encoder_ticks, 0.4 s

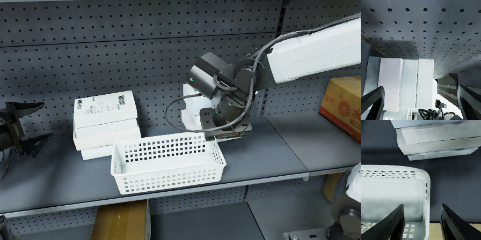R joints 50 82 54 -40 22 41, 250 -110 114, 51 3 -86, 8 -100 1, 46. L joints 30 110 28 69 76 -80, 356 325 117, 69 -72 -5, 6 -1 100, 90. Camera -251 40 503, 83 -10 -56, -12 -99 0
2614,2980,2664,1591,2294,2514,46,2387,3300,2368,2835,2910,1142,90

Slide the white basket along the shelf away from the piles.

2615,2983,2670,1592,2303,2518,45,2386,3298,2366,2829,2921,1149,89
